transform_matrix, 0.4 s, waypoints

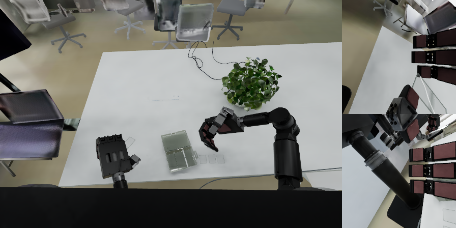R 440 -142 260, -6 99 14, -25 12 -96, 27, tips -21 93 159, -34 117 146, -39 139 124, -37 159 99. L 403 279 192, 75 -29 -60, -41 -91 -7, 33, tips -22 -99 155, -25 -140 155, -39 -150 124, -39 -169 98. Base. Camera 110 -2 948, 57 3 -82, 1 -100 -2
right matrix: 0.966 -0.253 -0.056 0.440 0.089 0.123 0.988 -0.142 -0.243 -0.960 0.141 0.260; gripper: 0.027; thumb: -0.021 0.093 0.159; index: -0.034 0.117 0.146; middle: -0.039 0.139 0.124; ring: -0.037 0.159 0.099
left matrix: 0.524 -0.405 0.749 0.403 -0.291 -0.912 -0.290 0.279 0.801 -0.066 -0.595 0.192; gripper: 0.033; thumb: -0.022 -0.099 0.155; index: -0.025 -0.140 0.155; middle: -0.039 -0.150 0.124; ring: -0.039 -0.169 0.098
base: 0.000 0.000 0.000

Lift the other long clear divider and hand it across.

right matrix: 0.966 -0.251 -0.056 0.440 0.089 0.123 0.988 -0.129 -0.241 -0.960 0.141 0.260; index: -0.034 0.116 0.146
left matrix: 0.303 -0.760 0.576 0.417 -0.413 -0.649 -0.639 0.183 0.859 -0.044 -0.510 0.208; gripper: 0.032; thumb: -0.022 -0.099 0.156; index: -0.025 -0.140 0.156; middle: -0.038 -0.150 0.124
